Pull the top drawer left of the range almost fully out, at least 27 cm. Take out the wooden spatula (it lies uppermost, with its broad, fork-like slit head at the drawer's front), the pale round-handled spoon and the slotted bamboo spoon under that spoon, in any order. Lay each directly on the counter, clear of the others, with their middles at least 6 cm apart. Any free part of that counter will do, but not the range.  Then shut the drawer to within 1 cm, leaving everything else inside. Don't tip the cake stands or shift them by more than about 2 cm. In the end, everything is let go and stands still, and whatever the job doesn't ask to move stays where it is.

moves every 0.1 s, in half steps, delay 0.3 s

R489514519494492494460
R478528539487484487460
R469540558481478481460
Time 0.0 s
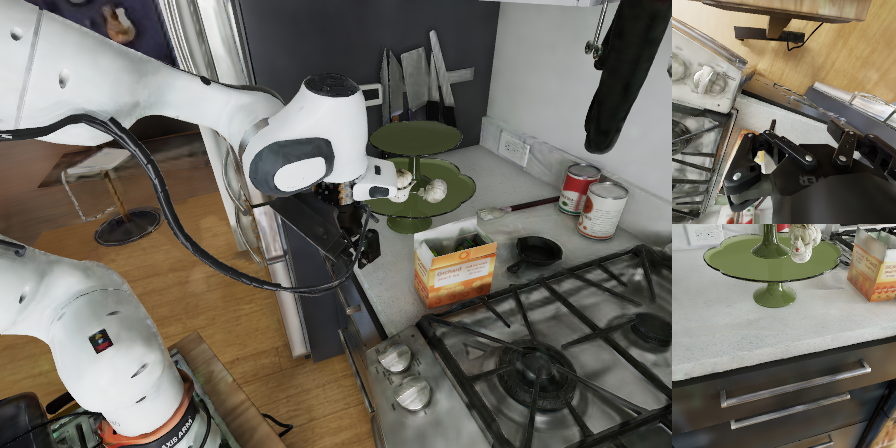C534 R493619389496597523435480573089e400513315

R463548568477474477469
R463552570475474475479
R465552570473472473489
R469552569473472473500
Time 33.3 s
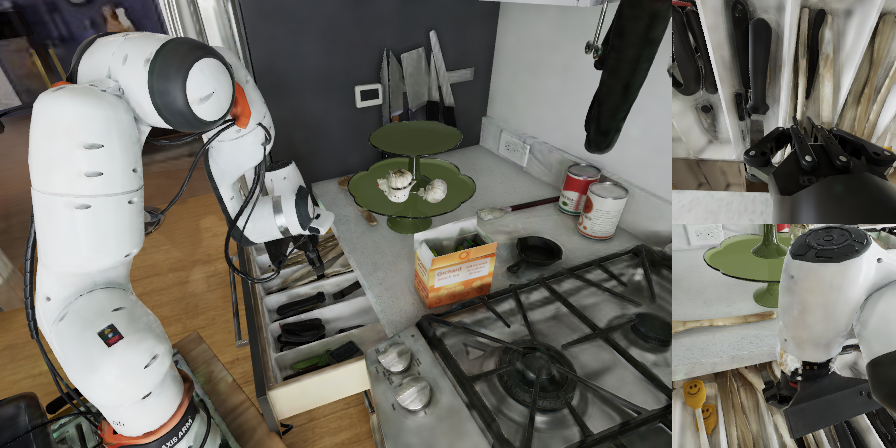C534 R470678443513599505466500594016e441526370

R500498496500498500488
hold
hold
hold
hold
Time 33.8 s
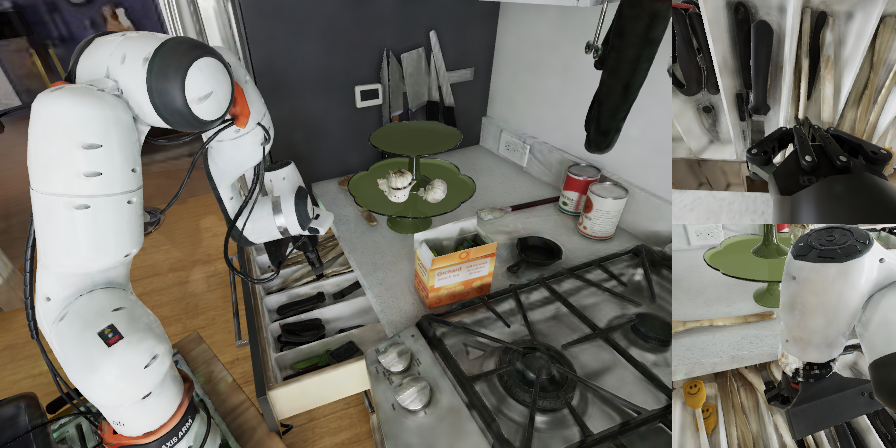C534 R470678443513599504466500594012e441526370

hold
hold
R502478502498502506490
R502456502497504512490
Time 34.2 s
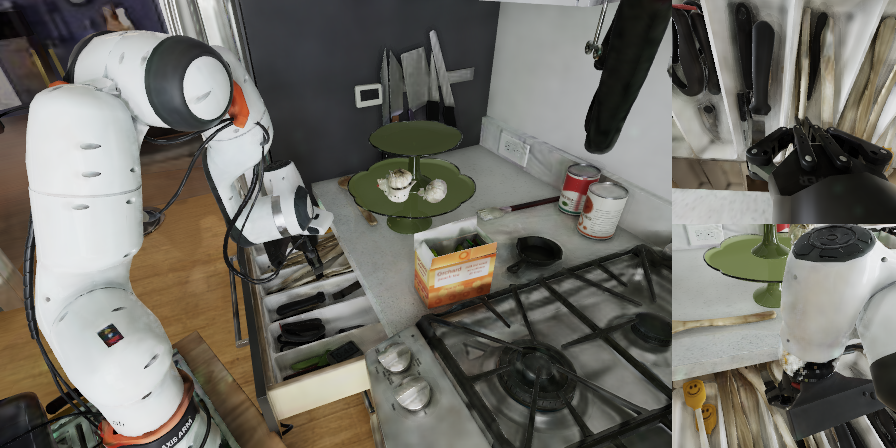C534 R470678442513599504465500594012e440526370

R498442502493514524490
R494436502489520533490
R488444507494532534490
R485456513495540532490
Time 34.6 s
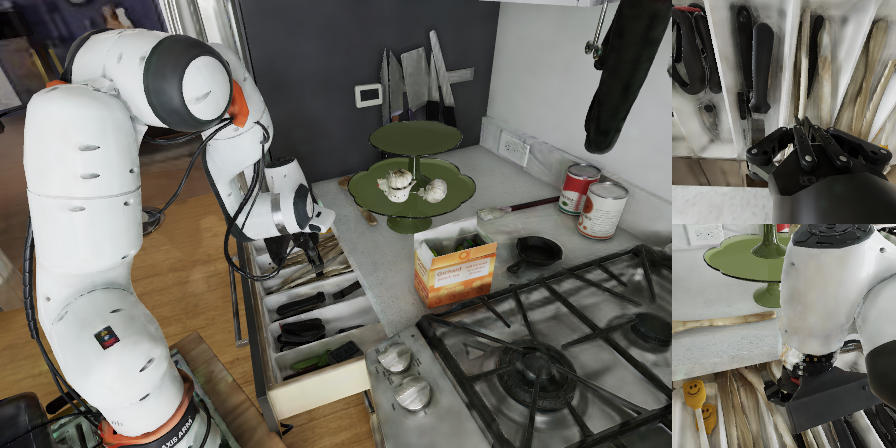C534 R470675443509599504466499594012e440525368

R481468515497544532490
R477474515499546532490
R471474517499548530490
R467472518499548530490
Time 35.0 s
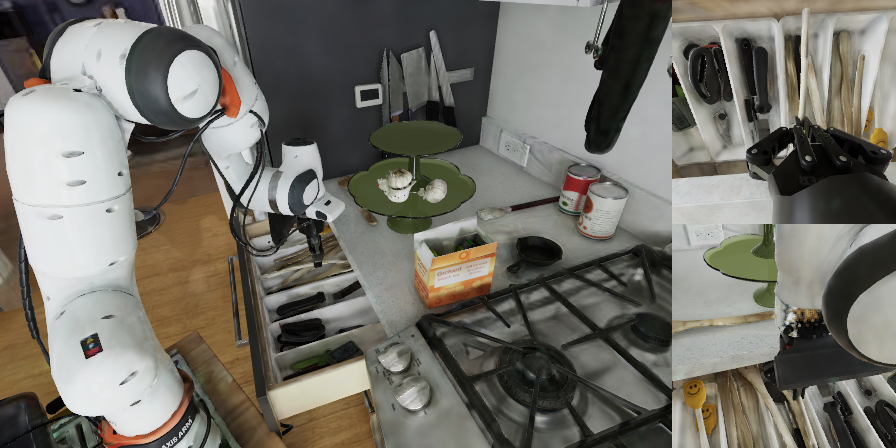C534 R470667443495600502482497598012e440522363

R445470517501546522490
R423466516501546514490
R405460514500546506490
R398456511500546502490
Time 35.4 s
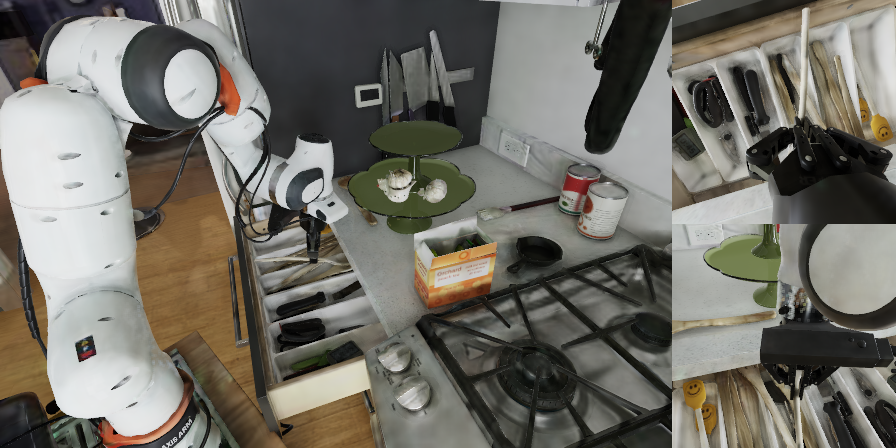C534 R467664444483598505504495600012e439521361

R423440522500552494490
R449428532501556488490
R476416545501560486490
R492410552501562484490
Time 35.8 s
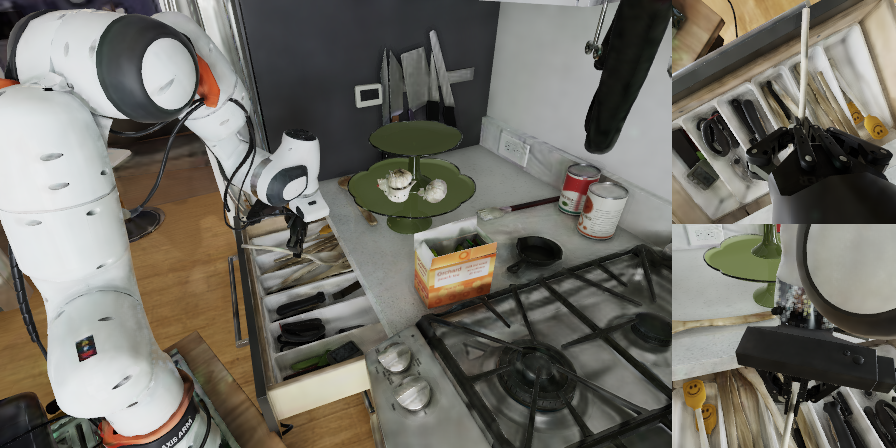C534 R456659446481598509524495597012e433518359

R507416556501562484490
R513422561499562484490
R525438569500560490490
R535450574498558494490
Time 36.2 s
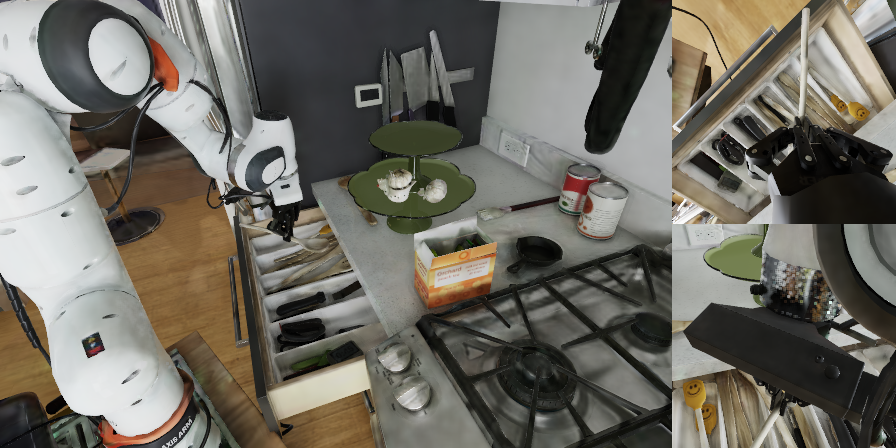C534 R453648452492599514548491587012e423515355

R548468578498554498490
R558484583496552502490
R564502587496548504490
R566512591496548506490
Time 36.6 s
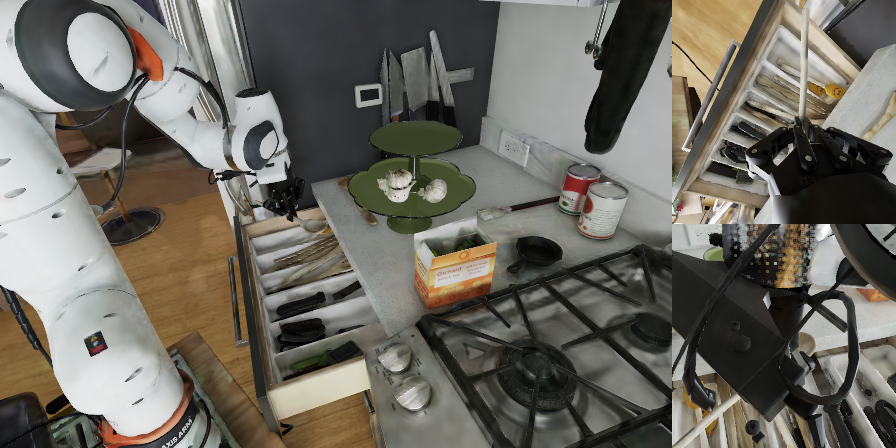C534 R458638459506599516568485571012e421514354

R568520591496548506490
R566520593496546504490
R545520574496534504490
R539528566496532504490
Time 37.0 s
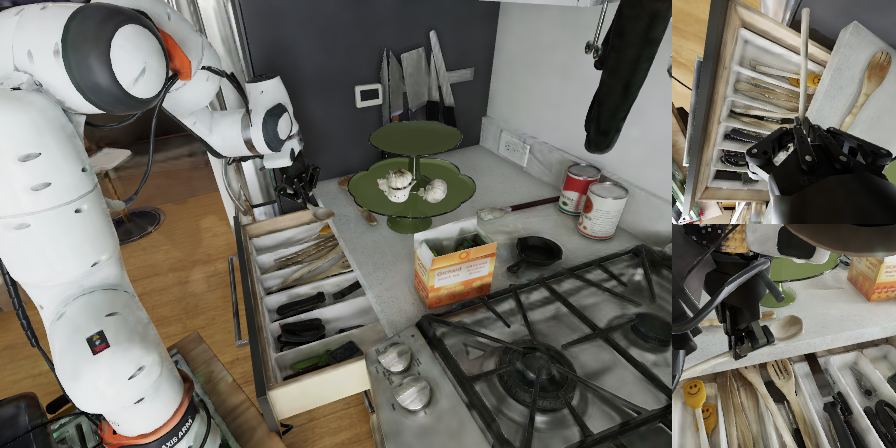C534 R468634468511598514582483555012e428517359

R535534558496530504490
R535536554496530502490
R524532545496524502490
R516536537496516502490
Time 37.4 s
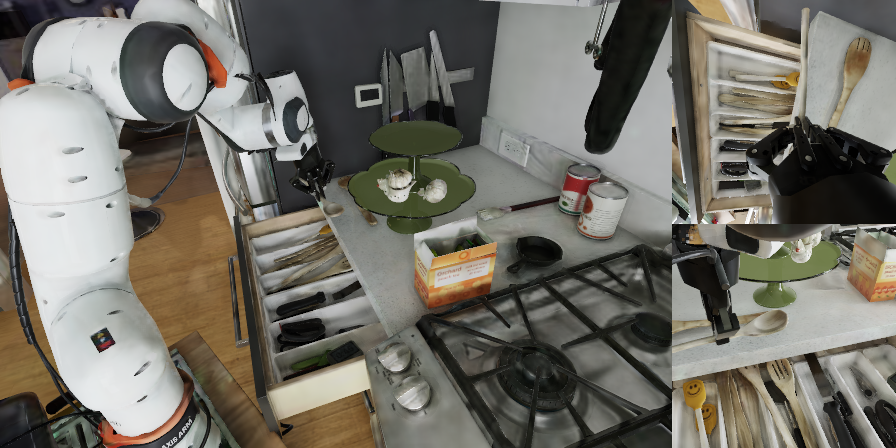C534 R476636476513598512589483541012e435521366

R511538530496512502490
R509538526496510502490
R507536524498508502490
R507534524498508502490e504524536
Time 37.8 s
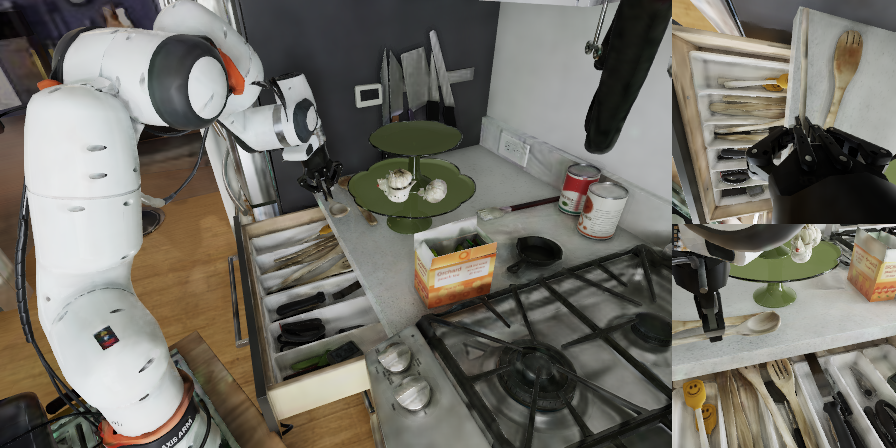C534 R481639480514598511592483534012e438525370

R505532524498508502490e500524536
R503532528500506504490
R499532530502506504490
R497528528502506506490
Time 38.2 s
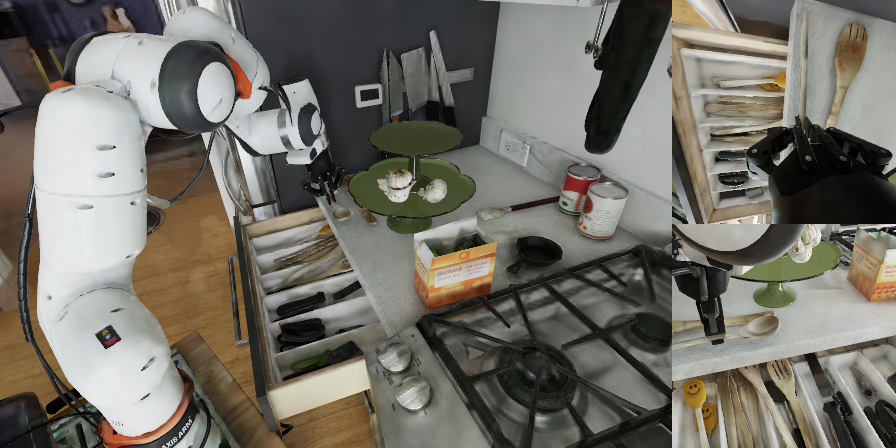C534 R483642480515598509593483533012e440527372

R495524526502506506490
R493520526502506506490
R491516526502504506490
R491516526502504506490
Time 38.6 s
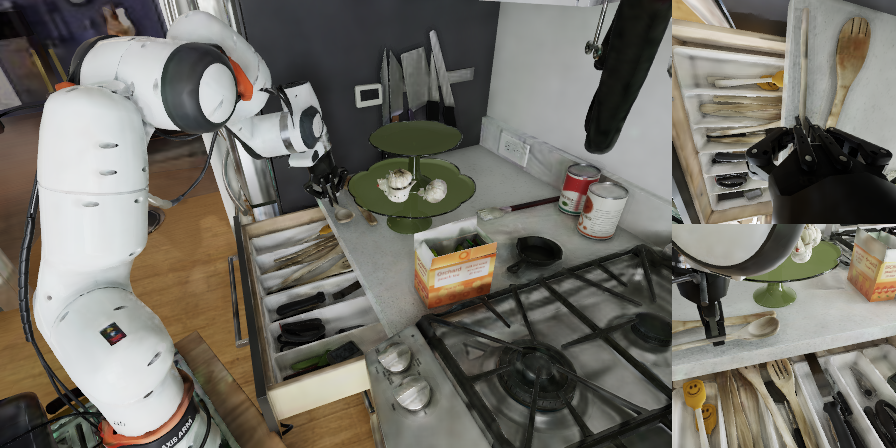C534 R484644481516598508593483533012e440528374

R491516524502504506490
R493516520
R497512514
R500506508
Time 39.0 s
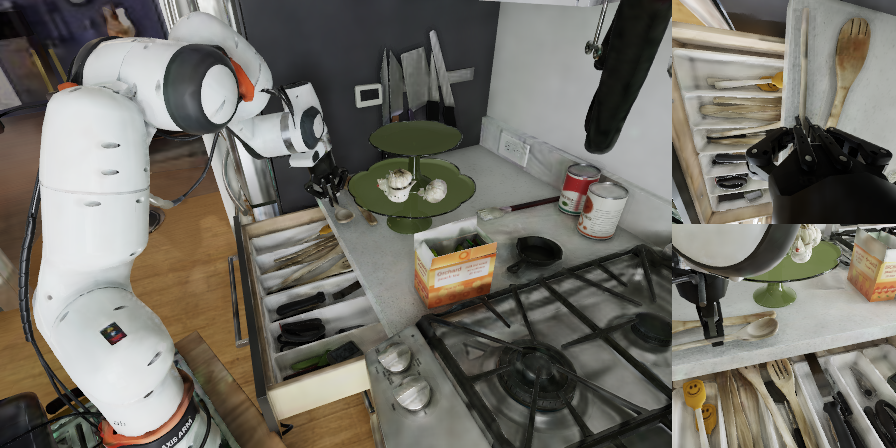C534 R484645482515599509593483532012e440529375

R502500504
hold
R500496498
R498496496
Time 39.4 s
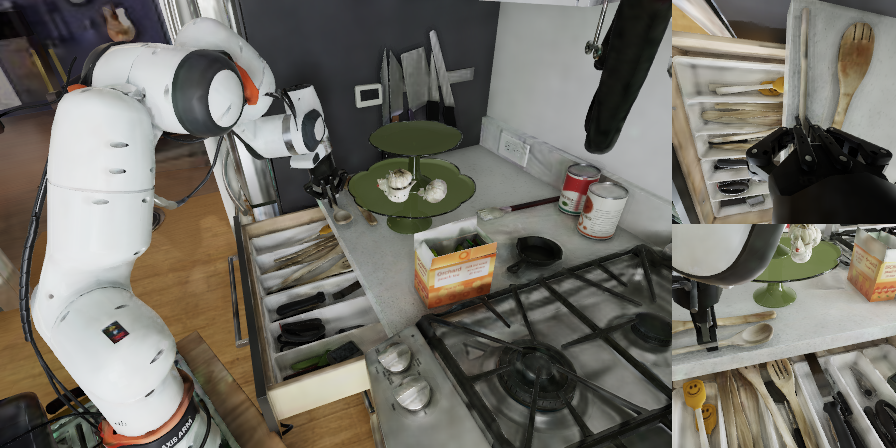C534 R483647484513599509594485531012e440530377

R498498496
R498498496
R498498496
R498498496
R498498496
R498498494
R498498494
R498498494
R498498494
R498498494
R498498494
R498498496
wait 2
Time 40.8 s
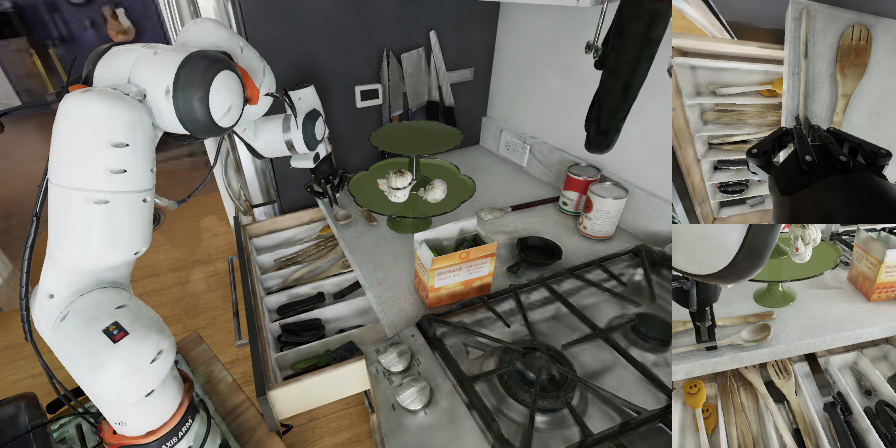C534 R483647484513599509594485531012e441530377

hold
hold
hold
R502496502500500500517
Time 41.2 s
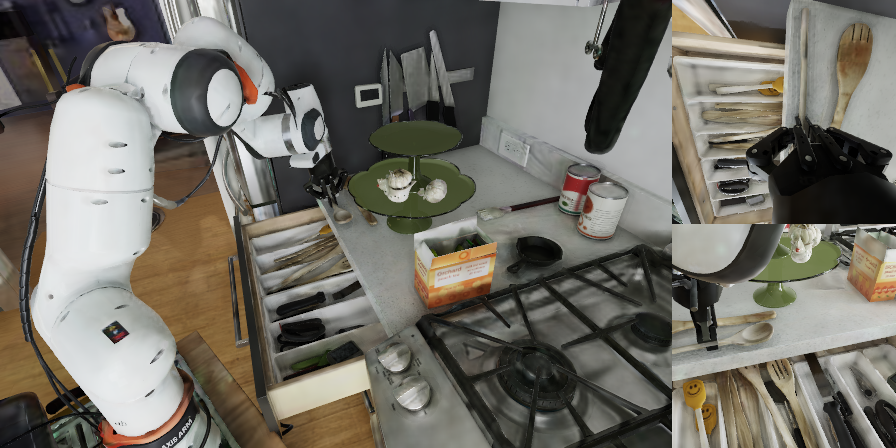C534 R483646484513599509594485531012e440530377

R502492502500500500517
R498462500500500500517
R494434496500500500507
R483432485496488500500
R473440473490474498500
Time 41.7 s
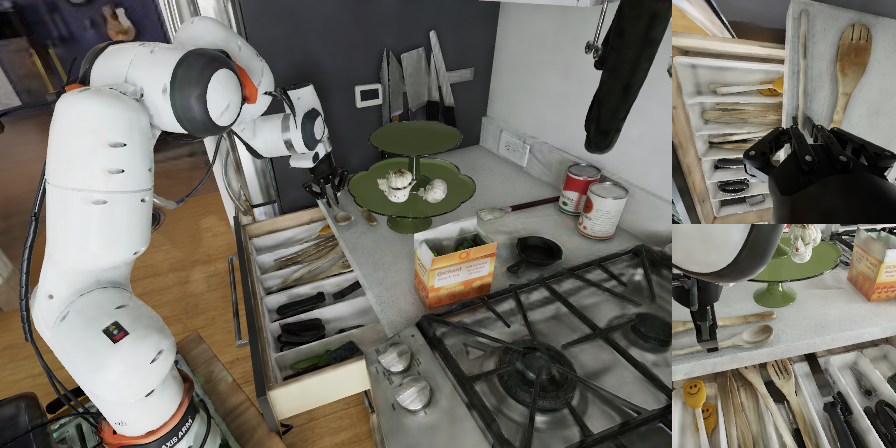C534 R483646484513599509594484531025e440530376

R466466462486462499500
R462488454484454499500
R464504448482448499500
R465510446482446499500
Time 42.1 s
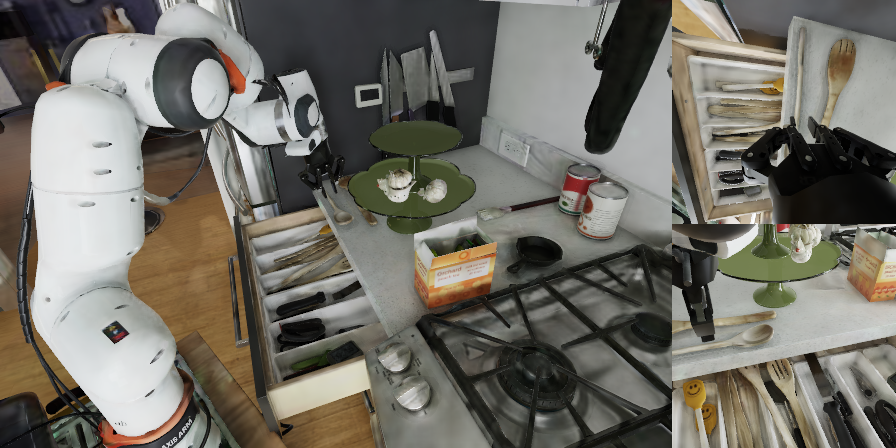C534 R481637483514599510591483538029e437526373

R471512441482446499500
R473514439482444497500
R479516437482444495500
R483518437484444495500
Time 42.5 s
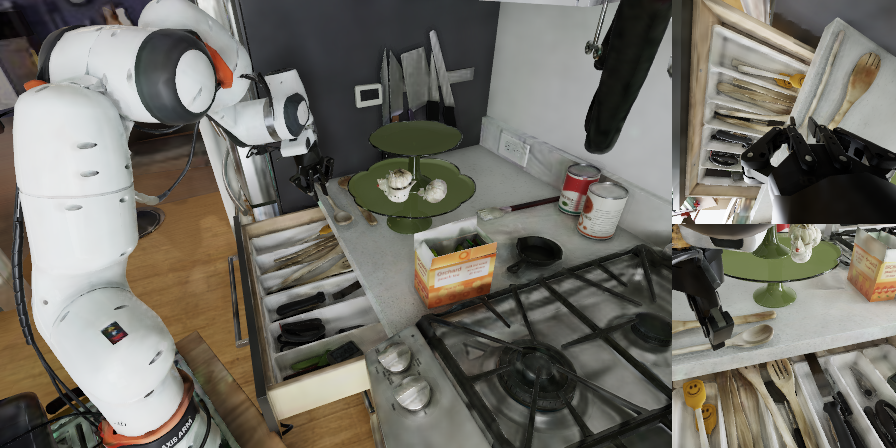C534 R475637478513599506578486560029e434523370

R491520440488444491500
R498520446489442488500
R502524450493442488500
R502526452493442488500
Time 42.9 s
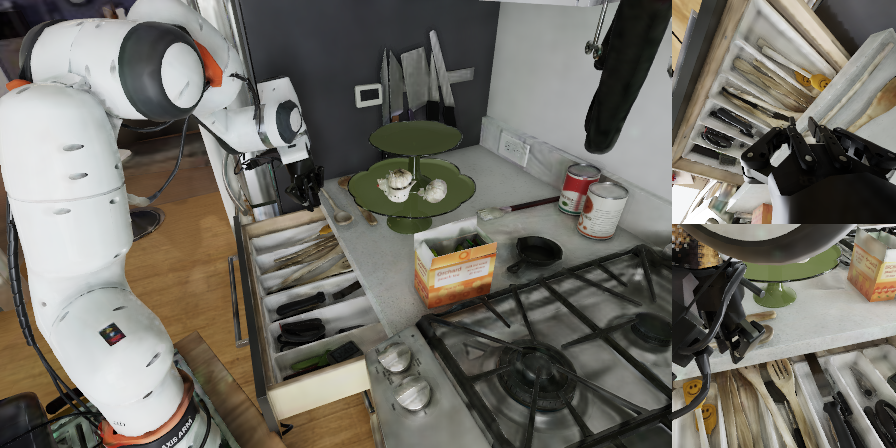C534 R470640470513599502559491580029e432521366

R504528452495440488500
R506528452495440486500
R506530450495440486500
R506530448495442486500
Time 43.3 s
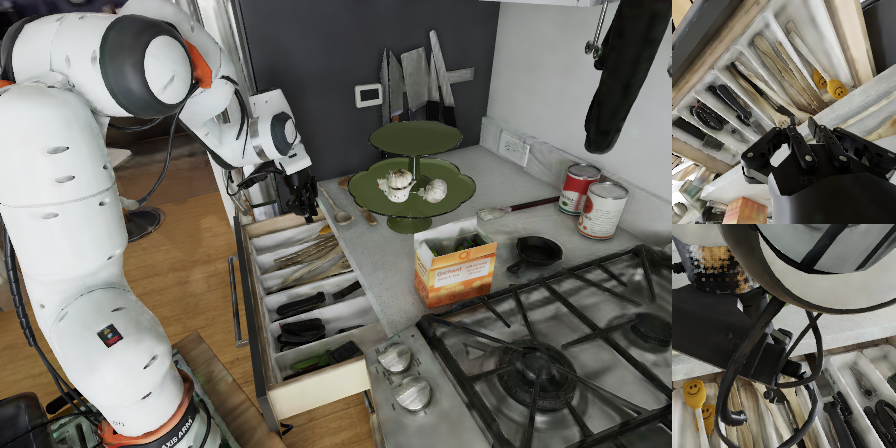C534 R469644462516599501534493594029e430519363

R506532450495442488500
R508532450495440488500
R510530455495440488500
R510530459495440486500
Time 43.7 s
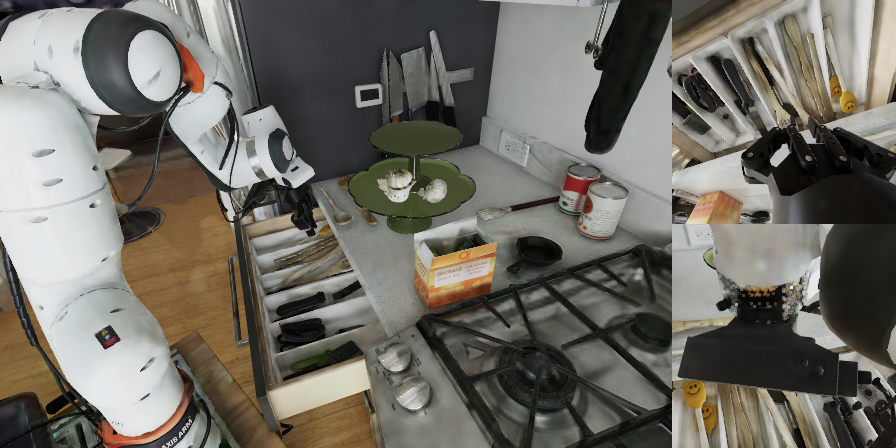C534 R469650455521598504506495600029e429518361

R512538463495448488500
R515546467498458490500
R519556481498472494500
R522562495500482498500
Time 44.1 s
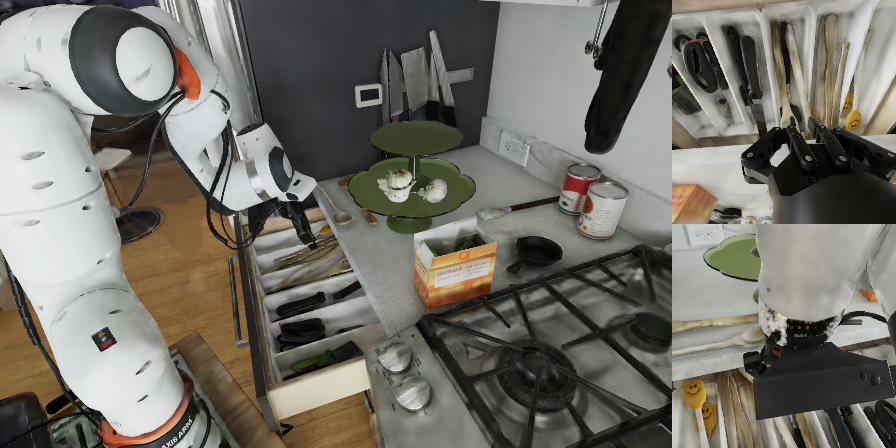C534 R469656448524597507478498597029e429517359

R522566509502492500500
R517552515e534528544
R513548521e530528545
R511540526
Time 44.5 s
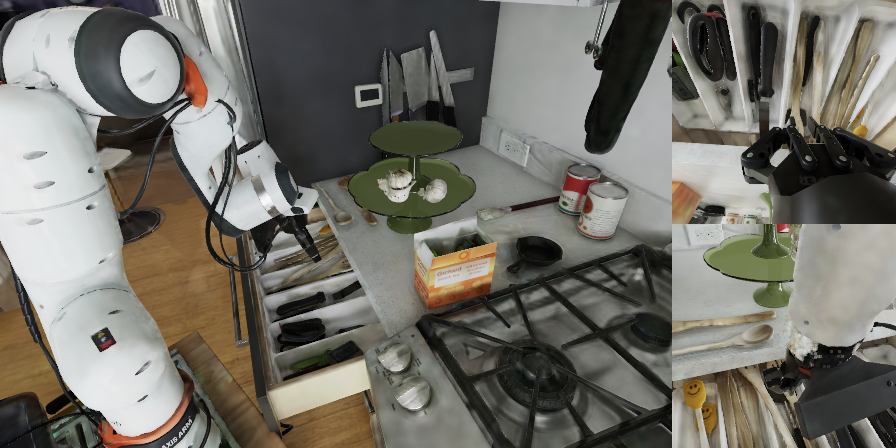C534 R470662442526596509464501593029e431518360

R509536526
R509534526
R511534524
R511532522
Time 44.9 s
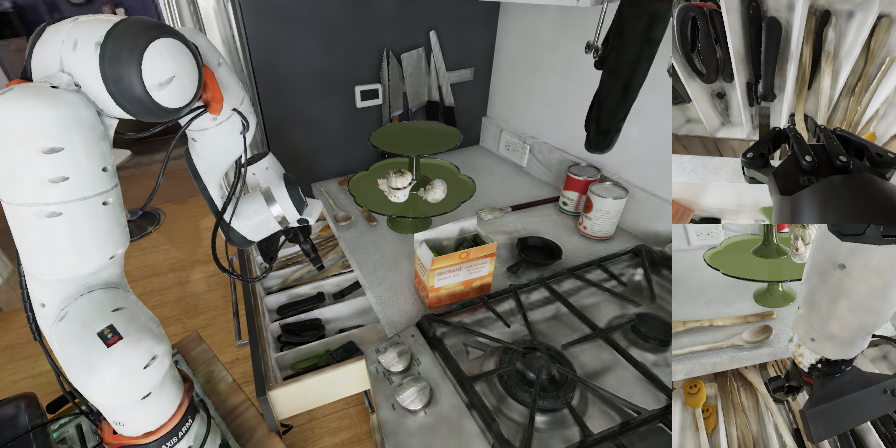C534 R471668441525596509463501593029e435520363

R511532522
R509532522
R509526522
R509520524
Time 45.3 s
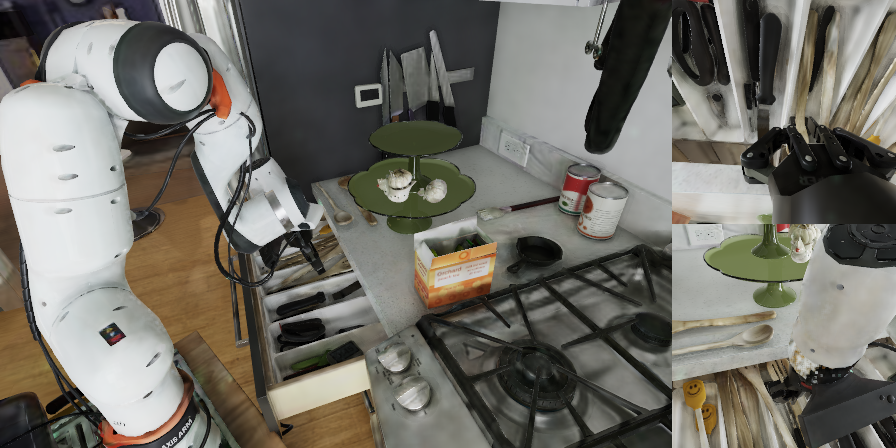C534 R471671441525596509463501593029e436522366

R509516524
R509512522
R509512522
R509512520
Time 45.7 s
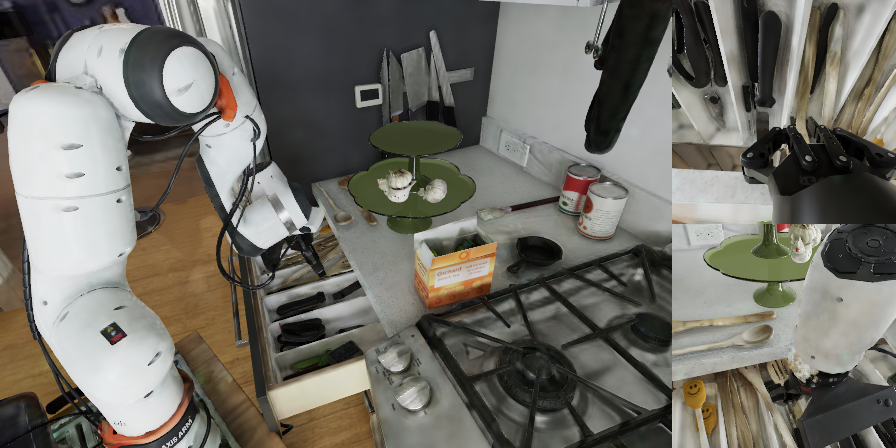C534 R472674441525596509463501593029e437523367

R507512518
R505510512
R502506508
hold
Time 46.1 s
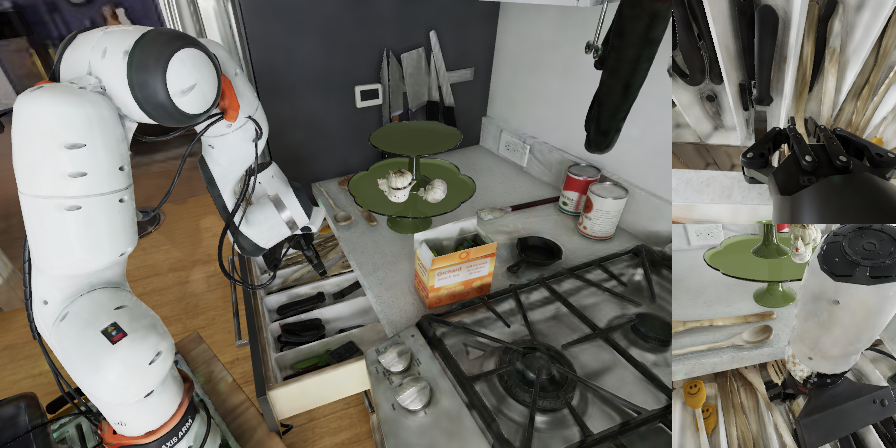C534 R472674443526596510463500593029e438524368

hold
R500496498
R498496496
R498496496
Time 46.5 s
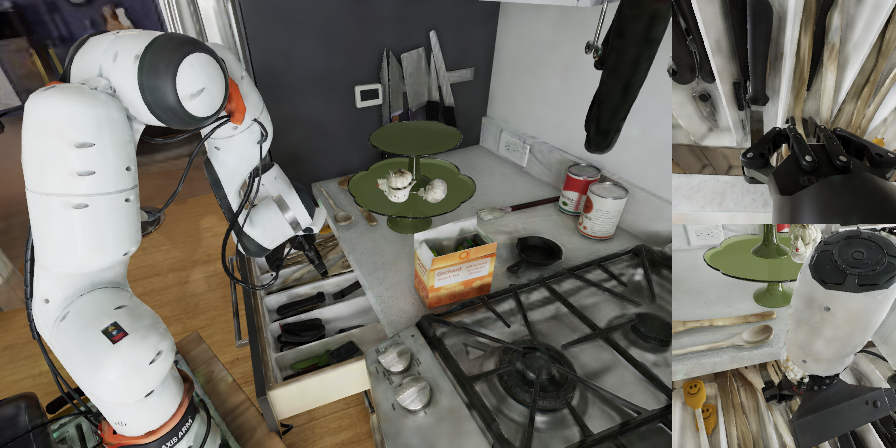C534 R473676444525596510463500593029e439525370

R498496496
R500496496
R500496496
R500496496
R500496496
R500496496
R500496496
R498496496
R498496496
R498498496
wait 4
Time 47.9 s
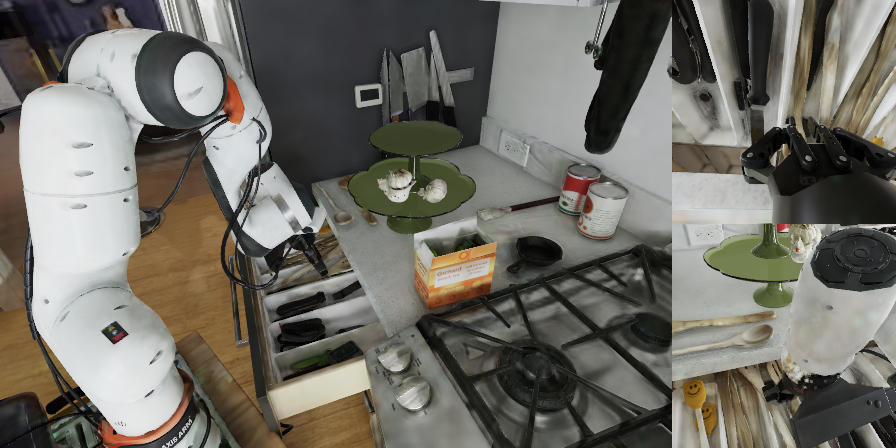C534 R473675444526596511463500593029e439525370

hold
R500508500
R500516500
R500520500
R500526502
R500530504
R500534506
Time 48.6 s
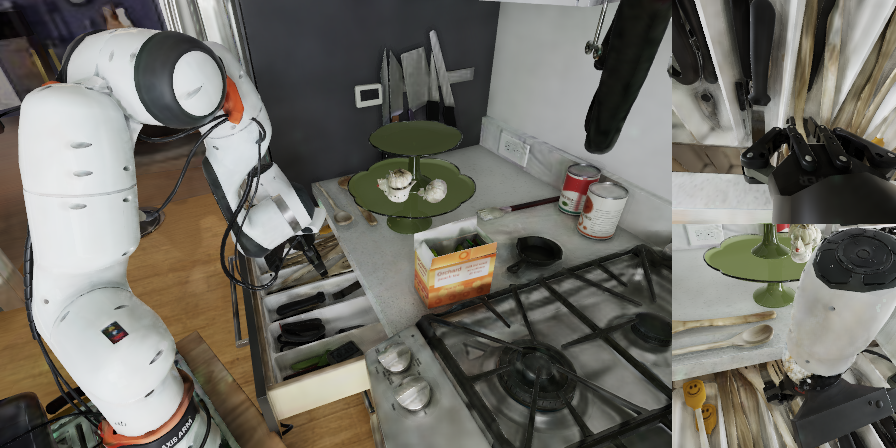C534 R473675444526596510463500593029e439525370

R500532508
R502528508
R502526508
R504526506
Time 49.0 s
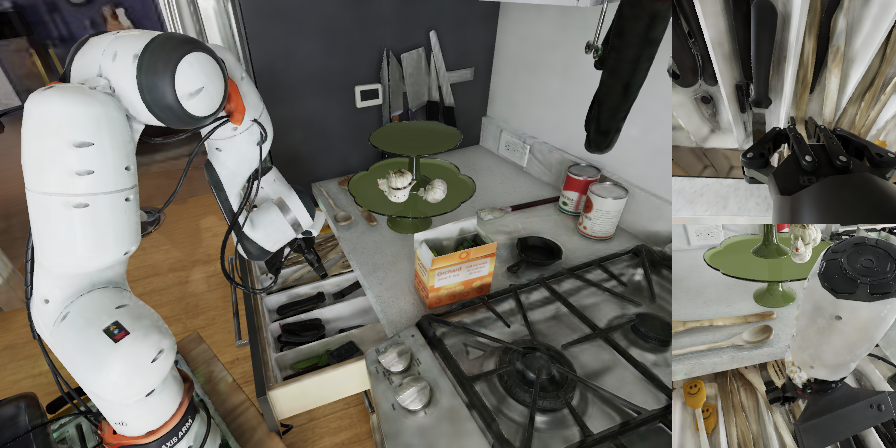C534 R472677443526596511463500593029e439525370

R504524506
R504524506
R504522504
R504518502
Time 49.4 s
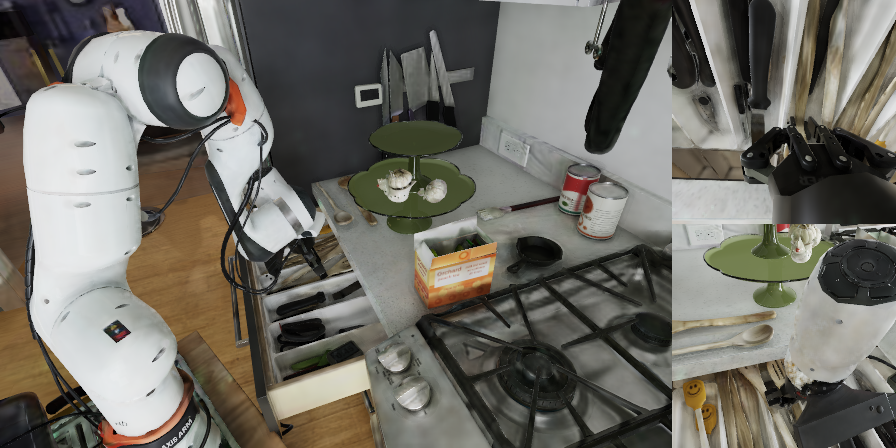C534 R472677443526596511463499593029e439526371

R504512498
R504502498
R504494498
R502490498
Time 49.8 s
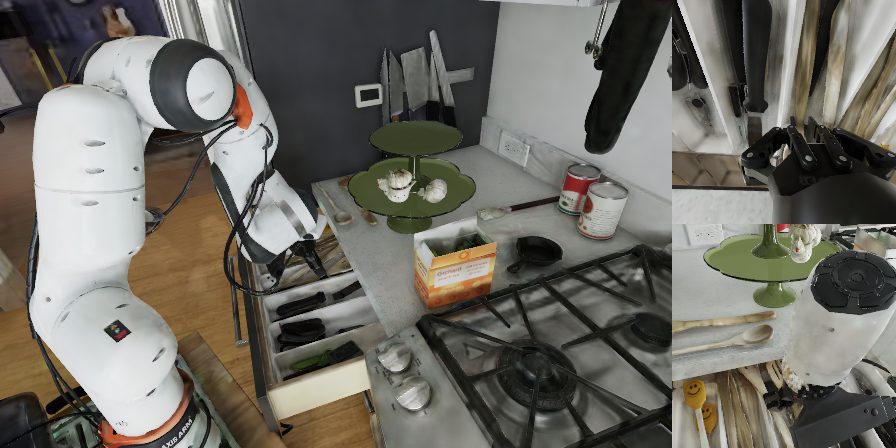C534 R472680444525596511463499593029e441528373

R502490498
R502490496498498498471
R504490494498498498471
R502490494498498498475
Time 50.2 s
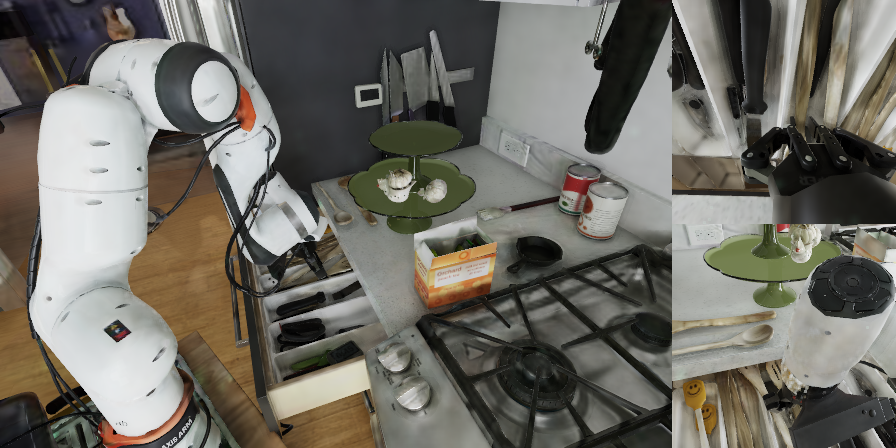C534 R472681444525596511463499593029e441528374

R500490496500498498479
R498470498496496506479
R496450500495496512479
R492430498487498527490
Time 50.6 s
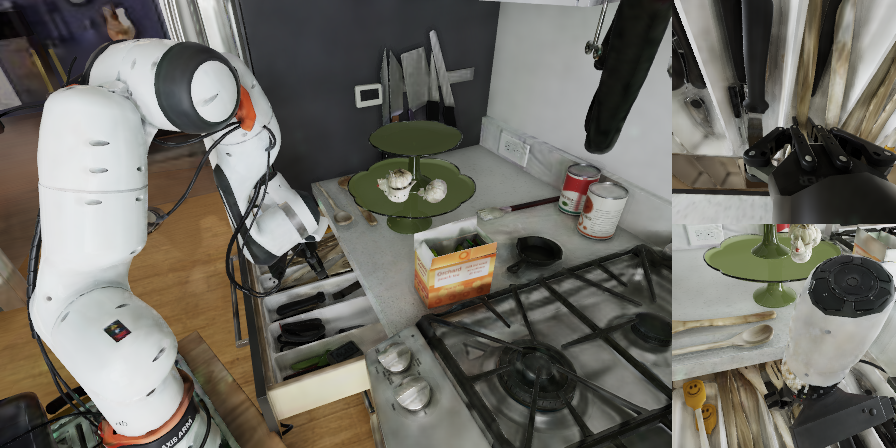C534 R473681444525596510463500593021e441528373

R488418495484498537490
R484422491486510539490
R482430495492522536490
R478446499493532532490
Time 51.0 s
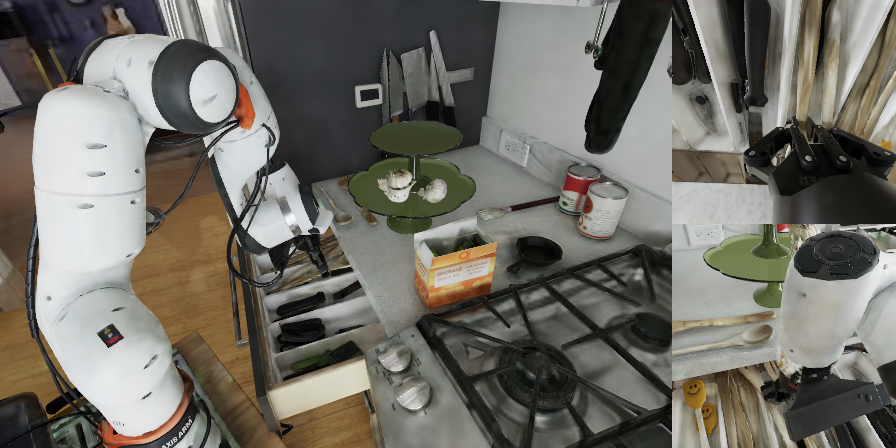C534 R474677445518598506465500594021e442526370

R472456503493538530490
R452460498499536528490
R436460495503534524490
R417460484505532520490
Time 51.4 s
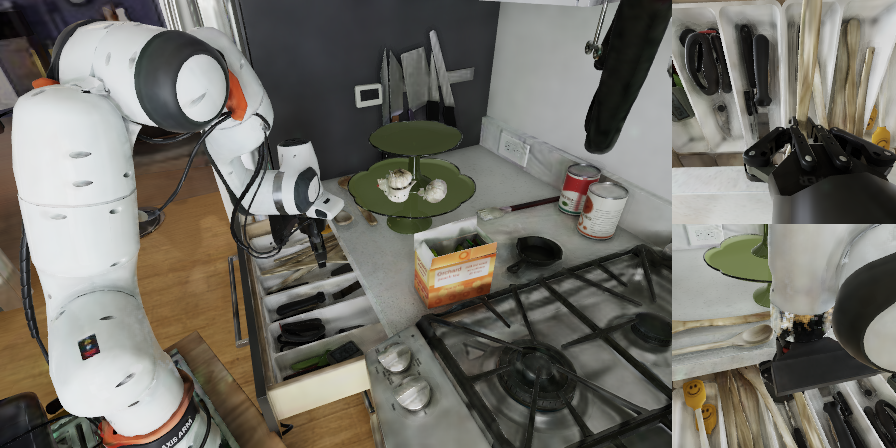C534 R472668443502600500479501598021e441523363

R407460470507532516490
R410454458507534512490
R422446450508538506490
R459432444508544496490
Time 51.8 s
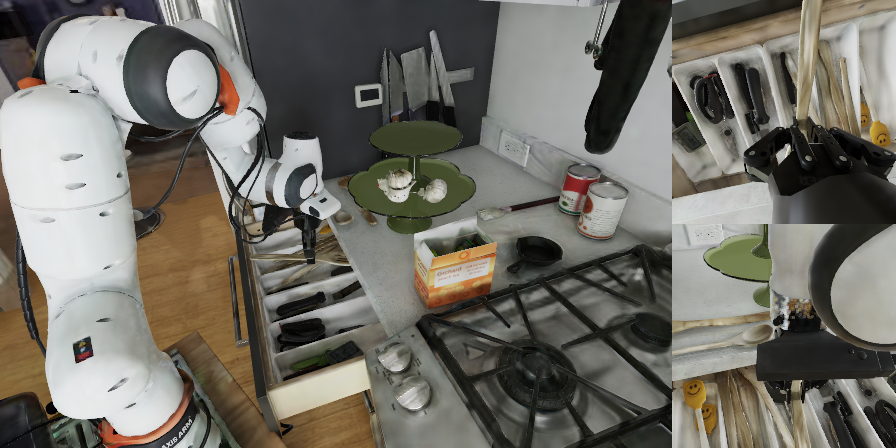C534 R464664443489599502498498600021e438520361

R493422436507548486490
R519412431507552480490
R529408429507554478490
R535412428505556478490
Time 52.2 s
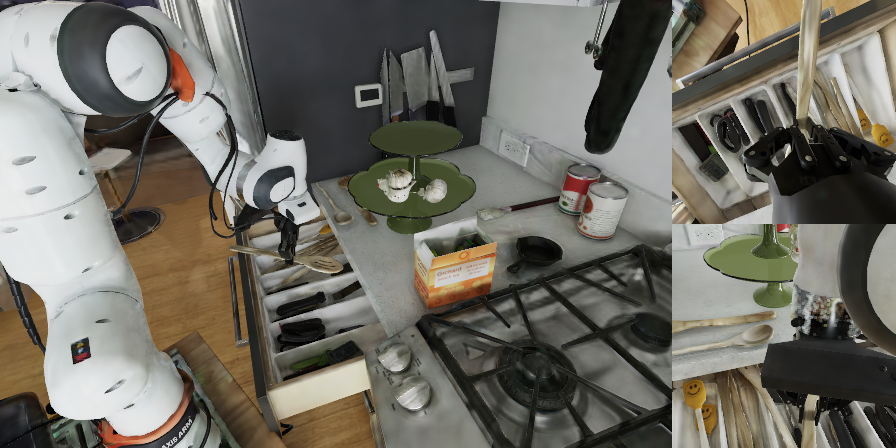C534 R453658438485599506517496598021e426515354

R539418428505556480490
R549430428501554482490
R557440429501552486490
R567456435497548488490
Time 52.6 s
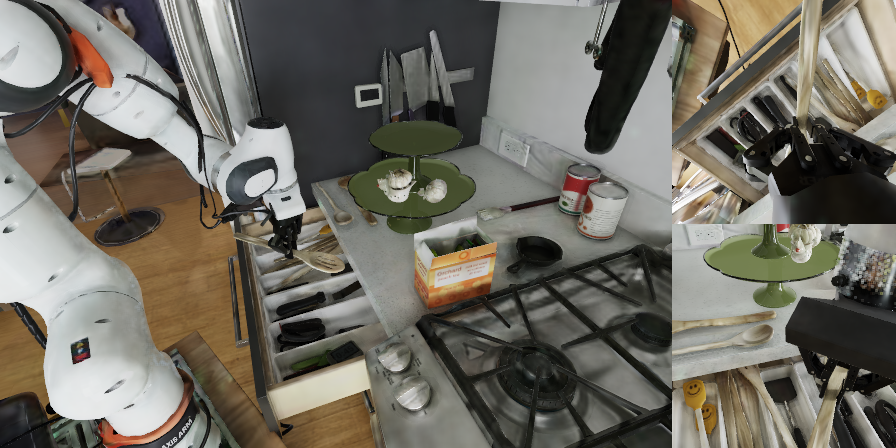C534 R457646430496599512541491591021e408512344

R575470442496544492490
R584484448494542492490
R588492454494538494490
R588498460494538494490
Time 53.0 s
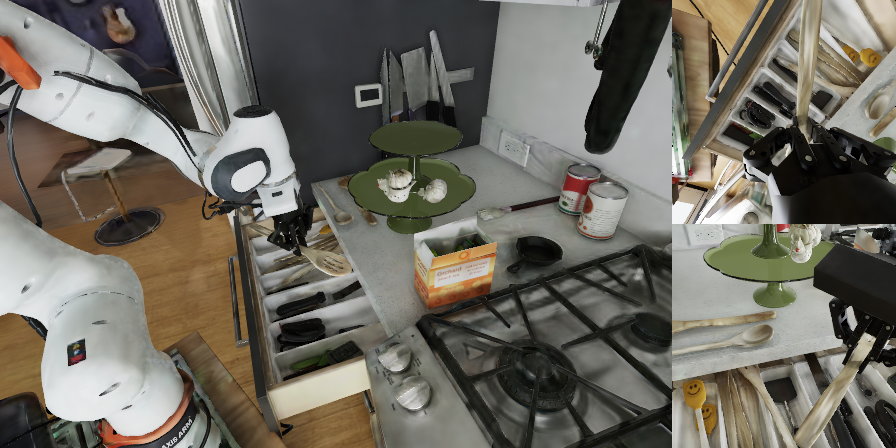C534 R466638421507599512562486577021e396512338

R589498468494536496490
R589500476494536496490
R589502480496534496490
R591504482496534496490
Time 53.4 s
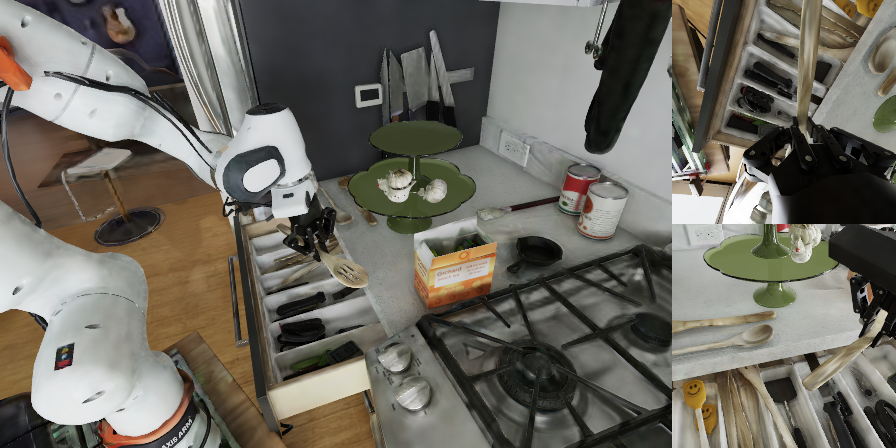C534 R479637412514599507576485564021e395513340

R591504484496534496490
R566504497498524498490
R560514505500522500490
R552522510500520500490
